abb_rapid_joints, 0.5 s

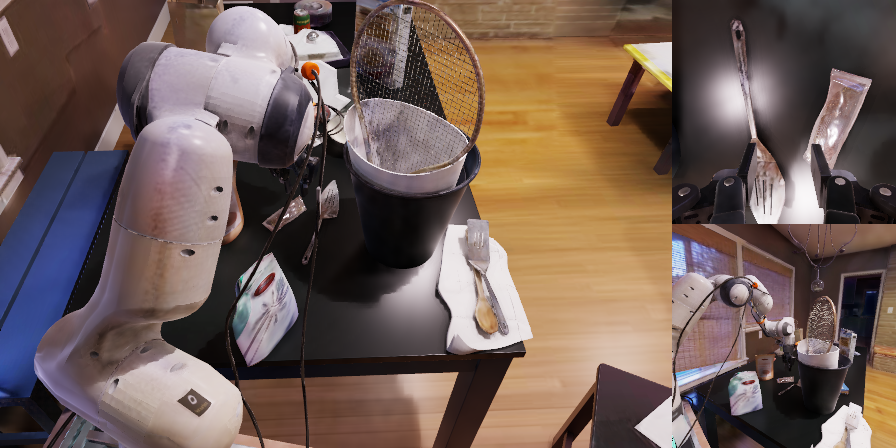R joints -17 34 21 -100 -23 123 -148, 635 -13 116, -11 -13 -99, 25 96 -15, 41. Camera -227 -269 903, 69 13 -71, 19 -98 0
MoveAbsJ [-17.1,34.2,21.1,-99.6,-23.2,123.1,-148.3], vmax, fine, tool0;
g_MoveTo 40.6;

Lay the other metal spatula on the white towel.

MoveAbsJ [-20.2,31.0,21.7,-108.0,-30.8,129.2,-151.0], vmax, fine, tool0;
g_MoveTo 40.4;
